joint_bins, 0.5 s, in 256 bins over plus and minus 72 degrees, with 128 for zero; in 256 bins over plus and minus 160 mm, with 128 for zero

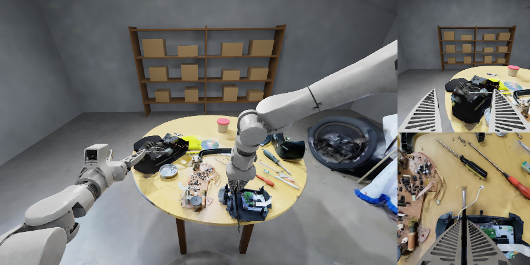R joints 43 -36 -136 -114 168 -7 -51, 337 -121 48, 19 -1 -98, -8 -100 -1, 7. L joints 99 1 -18 -151 -8 46 -11, 387 312 203, 97 0 -24, 0 -100 0, 118. Base. Camera -121 24 590, 86 1 -51, 0 -100 -1

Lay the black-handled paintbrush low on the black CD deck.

128 129 128 129 128 128 128 7 128 128 128 128 128 128 128 251 128 128 128
